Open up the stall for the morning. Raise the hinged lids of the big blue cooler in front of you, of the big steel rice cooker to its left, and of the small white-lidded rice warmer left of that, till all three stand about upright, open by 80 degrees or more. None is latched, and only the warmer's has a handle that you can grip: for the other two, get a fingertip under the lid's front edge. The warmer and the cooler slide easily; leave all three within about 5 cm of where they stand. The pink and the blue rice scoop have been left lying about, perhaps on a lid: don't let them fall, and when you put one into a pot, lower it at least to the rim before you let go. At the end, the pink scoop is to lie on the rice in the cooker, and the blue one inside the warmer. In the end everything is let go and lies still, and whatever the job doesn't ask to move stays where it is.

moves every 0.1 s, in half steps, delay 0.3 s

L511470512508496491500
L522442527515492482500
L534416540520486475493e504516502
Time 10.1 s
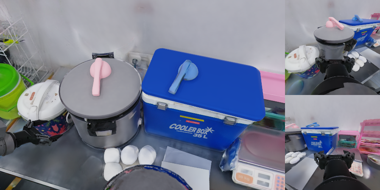C550 R631690294489526596599502511102e570701177 L411687355550557565579502438102e376658218

L545402550520482470493e499514507
L551408558516480472490
L561412567514480476493
L570422575510480478491e466510570
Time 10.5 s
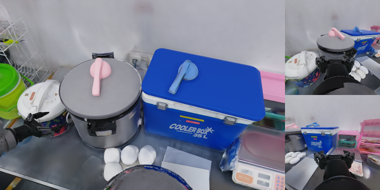C550 R631690294489526596599502511102e570701177 L417671363551539577584495447097e376663220

L575428579507480480494e453476584
L576448581498476485491
L580452584495474487493
L589462567485472502490e448408684
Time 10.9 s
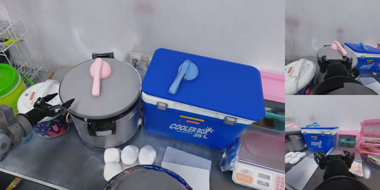C550 R631690294489526596599502511102e570701177 L429654380542524587591483461087e371665235

L587474552473470513493e469374720
L575480515471474526500e500380714
L558486485469478534500e530392699
L540486473477482529500e540416647
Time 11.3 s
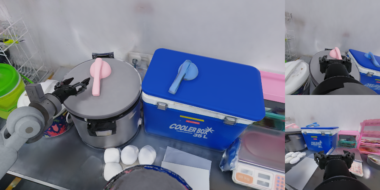C550 R631690294489526596599502511102e570701177 L443647394523533591596478484076e364651266

L525484475486484520500
L510492485493492508500
L505492497
L497498502
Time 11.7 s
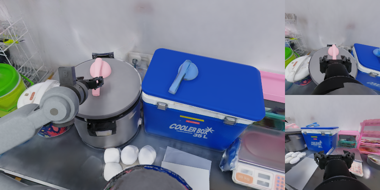C550 R631690294489526596599502511102e570701177 L451645390501552585600496501075e367634297

hold
hold
hold
L499522519504498500491
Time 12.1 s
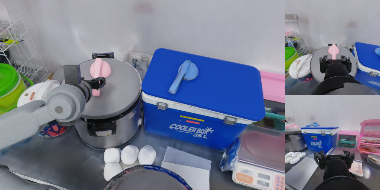C550 R631690294489526596599502511102e570701177 L452645389500553585600497501075e369632301

L499546539507498501491
L501566546503500501486
L500560548503498501491
L497546548500498500489
L501538543498500501493
L497520527500500500469
